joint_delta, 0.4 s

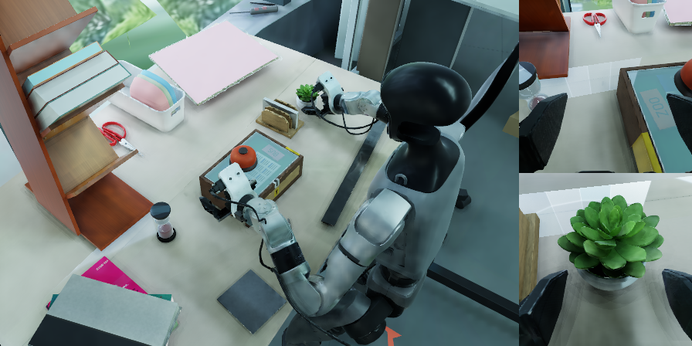R joints -30 -39 1 29 38 29 0, 400 -316 24, 84 -15 -53, -17 -99 2, 80. L joints -19 45 1 -28 -59 49 19, 364 162 132, 91 -20 -36, -22 -98 0, 83. Camera -129 679 1012, 38 -52 -76, -81 -59 0

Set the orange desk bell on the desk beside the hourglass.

R604454422252604635410501 L422441377456503533523501
